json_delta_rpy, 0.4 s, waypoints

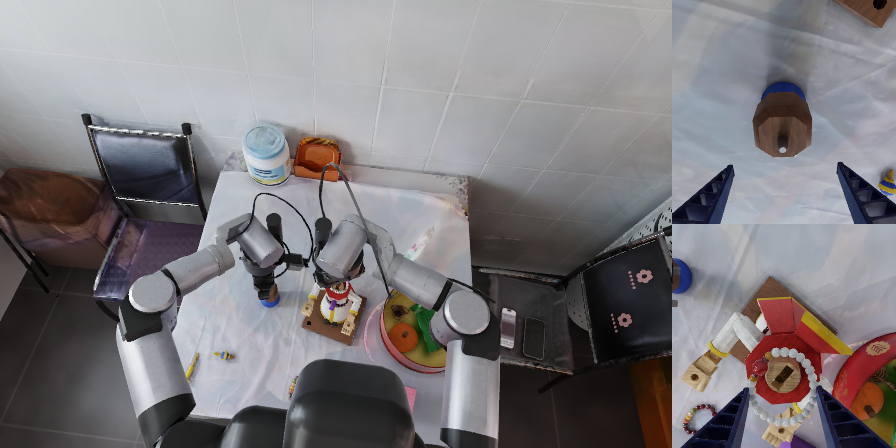R 438 14 230, 16 7 -98, 44 -90 0, 50. L 447 223 132, 1 0 -100, -97 -25 -1, 77. Camera 28 0 1264, 49 3 -87, 11 -99 2

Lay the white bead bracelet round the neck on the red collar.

{"right": {"position": {"x": -1.3, "y": 1.0, "z": -5.7}, "rotation": {"roll": 0.0, "pitch": 0.1, "yaw": 0.1}, "grip": 0.42}, "left": {"position": {"x": 0.1, "y": -0.1, "z": 0.1}, "rotation": {"roll": 0.0, "pitch": -0.1, "yaw": 0.0}, "grip": 0.75}}
